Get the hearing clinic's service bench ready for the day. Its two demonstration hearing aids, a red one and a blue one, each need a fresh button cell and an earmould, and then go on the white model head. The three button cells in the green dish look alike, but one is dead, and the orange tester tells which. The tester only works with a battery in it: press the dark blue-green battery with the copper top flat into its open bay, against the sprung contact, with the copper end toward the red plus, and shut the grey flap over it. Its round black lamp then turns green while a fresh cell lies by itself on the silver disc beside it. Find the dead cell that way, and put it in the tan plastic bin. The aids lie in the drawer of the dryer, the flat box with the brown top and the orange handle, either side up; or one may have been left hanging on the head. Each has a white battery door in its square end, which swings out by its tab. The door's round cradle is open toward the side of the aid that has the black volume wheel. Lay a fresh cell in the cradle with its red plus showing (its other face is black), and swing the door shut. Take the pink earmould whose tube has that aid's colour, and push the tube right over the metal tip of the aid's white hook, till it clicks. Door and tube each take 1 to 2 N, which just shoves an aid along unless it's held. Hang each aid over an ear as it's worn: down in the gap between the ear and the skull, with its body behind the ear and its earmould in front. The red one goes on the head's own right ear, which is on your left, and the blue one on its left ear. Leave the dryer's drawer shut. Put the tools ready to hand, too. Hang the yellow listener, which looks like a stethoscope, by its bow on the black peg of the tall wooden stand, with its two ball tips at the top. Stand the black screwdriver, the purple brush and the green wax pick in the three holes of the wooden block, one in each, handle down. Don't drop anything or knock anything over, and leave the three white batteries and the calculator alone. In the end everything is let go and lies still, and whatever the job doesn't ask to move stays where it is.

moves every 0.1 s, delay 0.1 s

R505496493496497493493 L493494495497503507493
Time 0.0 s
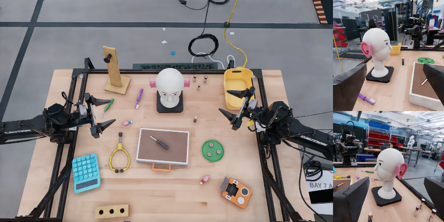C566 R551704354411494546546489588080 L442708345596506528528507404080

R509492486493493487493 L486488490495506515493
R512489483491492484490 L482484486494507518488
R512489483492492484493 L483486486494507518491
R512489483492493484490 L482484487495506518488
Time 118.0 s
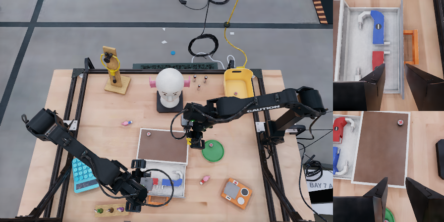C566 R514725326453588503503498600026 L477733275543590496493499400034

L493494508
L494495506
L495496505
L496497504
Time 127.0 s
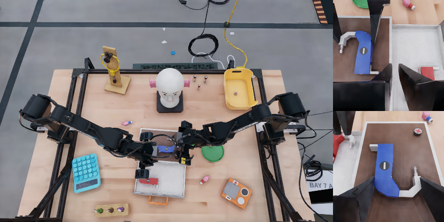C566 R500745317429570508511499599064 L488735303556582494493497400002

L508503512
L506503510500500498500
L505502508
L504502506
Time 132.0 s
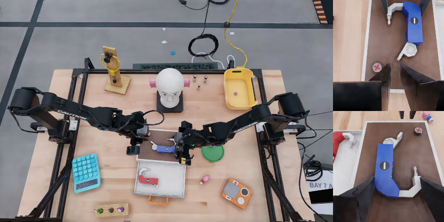C566 R500745317429570508511500599064 L475738326551586497495500400013

L495498510500499505514
L495497510500498505509
L496498508500498504500
L497499506500499503500
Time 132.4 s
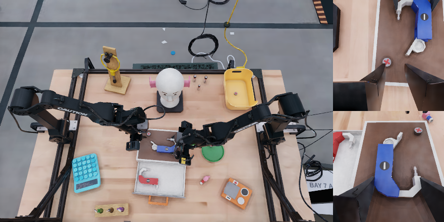C566 R500745317429570508511500599064 L473737330546589499498500400026

L498499505500500503500
L498499505500500503500
L498499504500499503500
L498499504
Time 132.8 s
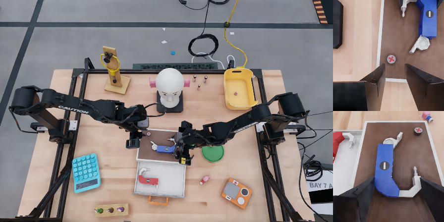C566 R500745317429570508511500599064 L472737332542591499499500400026

L498499504499499502500
L499500502
hold
hold
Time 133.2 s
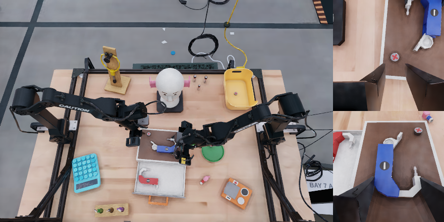C566 R500745317429570508511500599064 L472737333540591499500499400026

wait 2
L504507499
L508512498
L508513498
L506510499
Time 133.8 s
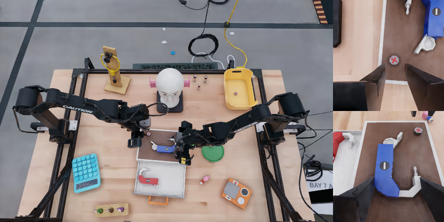C566 R500745317429570508511500599064 L474740332540591498499499400026

L505509500
L504507500
L502506500
L502505500
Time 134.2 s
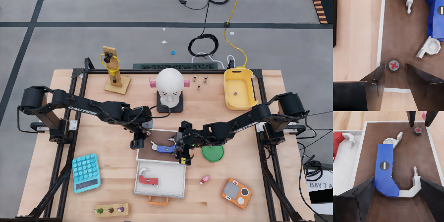C566 R500745317429570508511500599064 L476743332541591498499499400026

L502505500
L502505500
L502505500
L501504500
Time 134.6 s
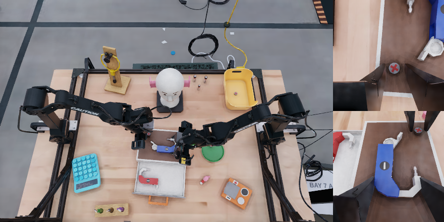C566 R500745317429570508511500599064 L476745332540591498499499400026

L501502500500500499473
L500501500500500499473
L500500500500500500485
L500500500500500500486
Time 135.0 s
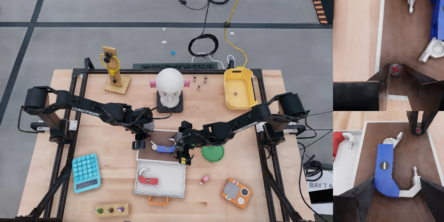C566 R500745317429570508511500599064 L477746332541591498499499400015

L500500500501500500486
L500500500500500500486
hold
hold
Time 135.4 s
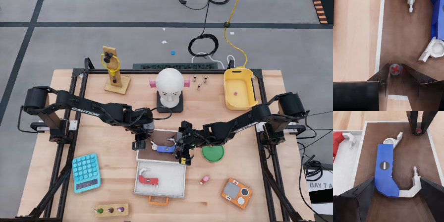C566 R500745317429570508511500599064 L477746332541591499499499400015

hold
hold
L500487499
L501473497
L508468484501502500490
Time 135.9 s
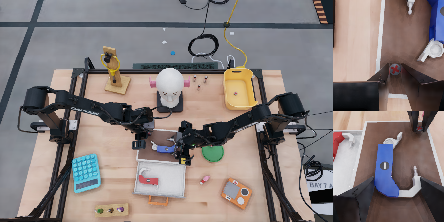C566 R500745317429570508511500599064 L477741332541591498499499400015

L512473471501504500490
L512489473500504500490
L508503482
L506509489500501500490
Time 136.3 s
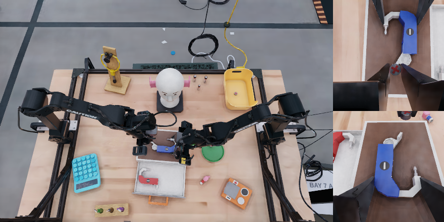C566 R500745317429570508511500599064 L481736322540591497494499400015

L505506490
L504505492500501499490
L503505494
L502504495
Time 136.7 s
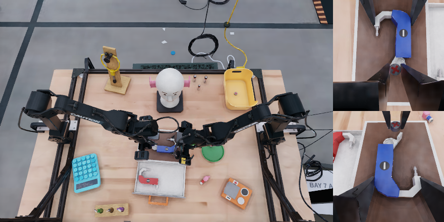C566 R500745317429570508511500599064 L483738319541591496493499400015

L502503495500501500490
L502502496
L502502496
L503502496
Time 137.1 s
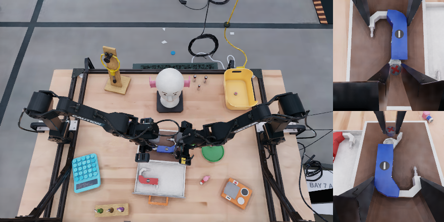C566 R500745317429570508511500599064 L483739317541591496492499400015

L502501497
hold
hold
hold
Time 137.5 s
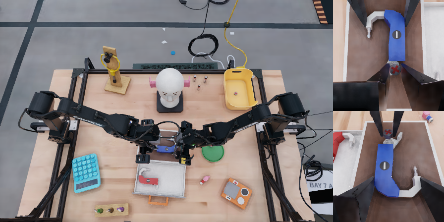C566 R500745317429570508511500599064 L484740316541591496492499400015

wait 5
L500504501
L501506502
L500507501
L500506500
L499506500
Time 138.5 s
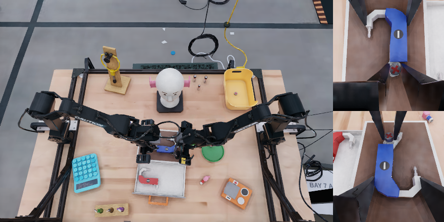C566 R500745317429570508511500599064 L484742317541591496492499400015

L499504500
L499505500
L500505500
L500504500500500500514
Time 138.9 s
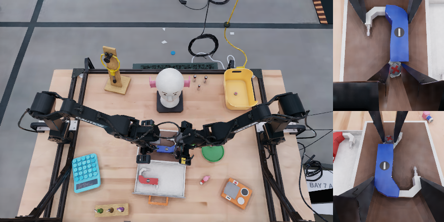C566 R500745317429570508511500599064 L484743317541591496493499400015

L500501500500500500508
L500500500500500500505
hold
hold
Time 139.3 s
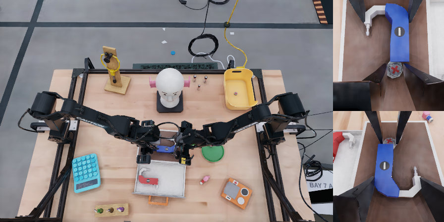C566 R500745317429570508511500599064 L484744317542591496493499400022

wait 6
L500492503500500498500
L500483507500500496500
L501488519499500489485
L502497530499500483485
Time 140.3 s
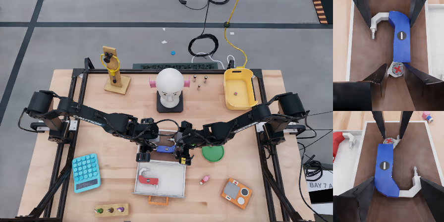C566 R500745317429570508511500599064 L484739320547588496493500400015

L502508525499501486485
L502512515500501491494
L496514503500501496500
L492513498
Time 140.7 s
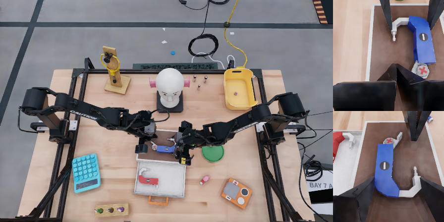C566 R500745317429570508511500599064 L484743327561579495492500400000

L488508492
L487503488
L489500485
L491500482
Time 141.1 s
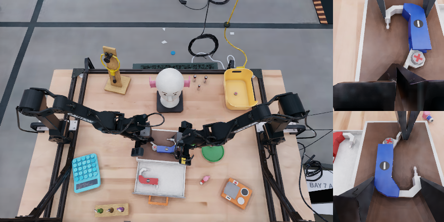C566 R500745317429570507510500599064 L480745323561579495492500400000

L495500481
L497501480
L503500481
L506500481
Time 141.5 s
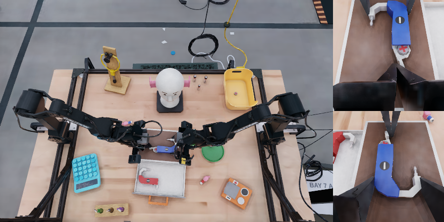C566 R500745317429570507510500599064 L479745316561579495492501400000

L510500484
L513499486
L512499491
L510500494
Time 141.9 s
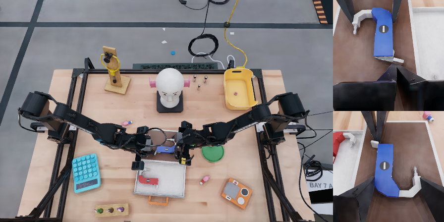C566 R500745317429570508510500599064 L483745310561579495491500400000

L506500498
L502500499
L498497501
L495495502
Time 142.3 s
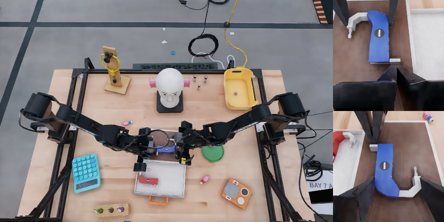C566 R500745317429570508510499599064 L484745310560580495491500400000

L495486502499499500500
L496479502
L498485500
L500495500
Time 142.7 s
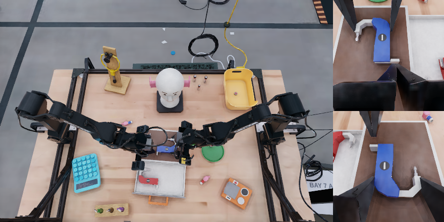C566 R500745317429570508510500599064 L483739310560580495493500400000

hold
hold
L492500513500498501514
L483500525500495501508
L478501532500493501506
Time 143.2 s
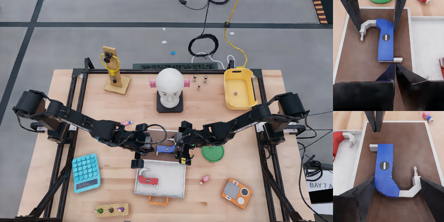C566 R500745317429570508510500599064 L480739315560580497496499400009

L486501519500496501500
L486502518500496501506
L480503523500494501506
L475504529500493501500
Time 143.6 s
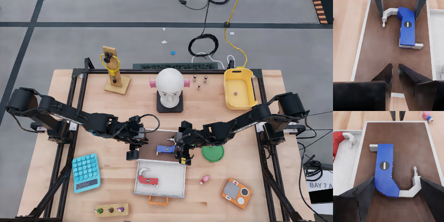C566 R500745317429570508510500599064 L473739324559581501503499400012

L485501518500496500500
L483503516500495501507
L477505520500494501507
L472507524500493502505
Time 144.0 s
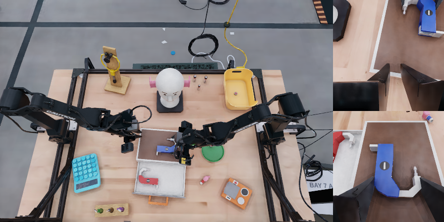C566 R500745317429570508510500599064 L465741332558581506511499401018

L472508522500493502508
L471509520499492501508
L471510519499493501505
L480507513500495501500
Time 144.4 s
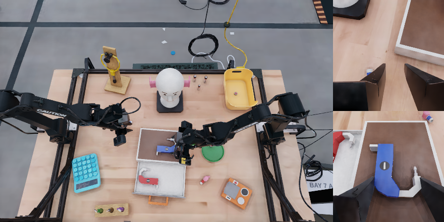C566 R500745317429570508510500599064 L453744341556582512522499402026

L484506509500496501507
L485505507500496500507
L484506508500496501500
L487506506500497501500
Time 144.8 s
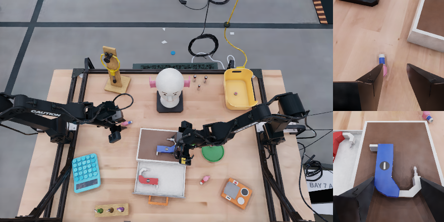C566 R500745317429570508510500599064 L447746344554583514527499404033

L490504505
L492503503500498500500
L494502503
L495503502500499500500
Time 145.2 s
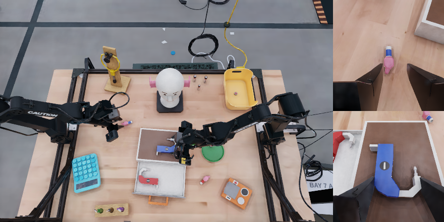C566 R500745317429570508510500599064 L444747346554583516529499404033

L495502502
L496502502499499500500
L496501502
L496502502500498500500
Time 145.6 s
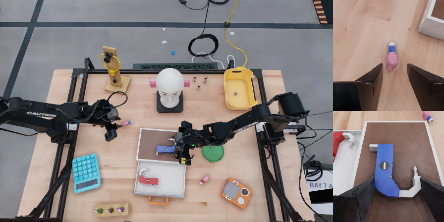C566 R500745317429570508510500599064 L442748347553583516531498405033

L498501501
hold
hold
hold
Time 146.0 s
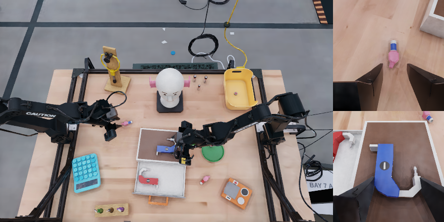C566 R500745317429570508510500599064 L442748347553583517532499405033

hold
L505506502
L508511503
L508510503
L506509502
L505508502
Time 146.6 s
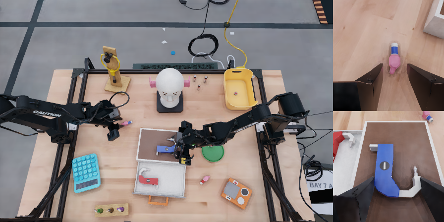C566 R500745317429570508510500599064 L445752348553583517532499405033

L505507502
L504506501
L503504501
L503504501
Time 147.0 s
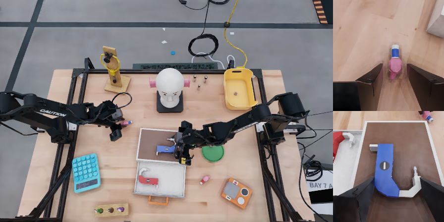C566 R500745317429570508510500599064 L446754349553583517533499405033

L503504501500501500500
L503504501
L502503501
L501502500500500500466
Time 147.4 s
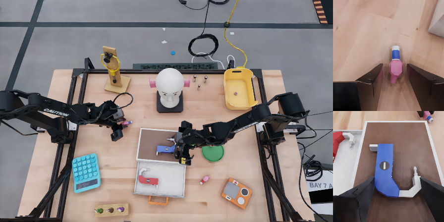C566 R500745317429570508510500599064 L447755349553583517532499405033

L500501500500500500466
L500501500500500500479
L500500500500500500483
L500500500500500500483
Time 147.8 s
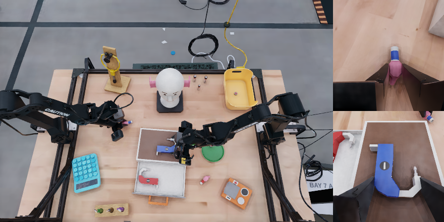C566 R500745317429570508510500599064 L447756349554583517532499405018

L499501500500500500483
hold
hold
hold
hold
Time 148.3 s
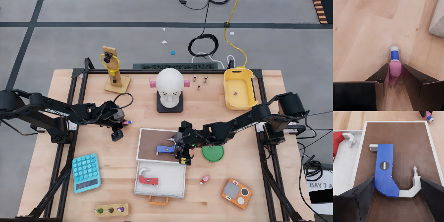C566 R500745317429570508510500599064 L447756349554583517532499405018

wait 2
L502485499
L504471498
L519464492500506501490
L534465487500511500490
L539473484501512499490
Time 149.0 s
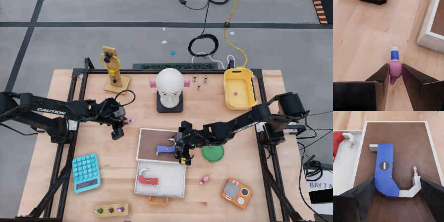C566 R500745317429570508510500599064 L454744346554583513525499403017

L534483483501511499490
L532488483500510500490
L520492491500506500490
L520497488500506499490
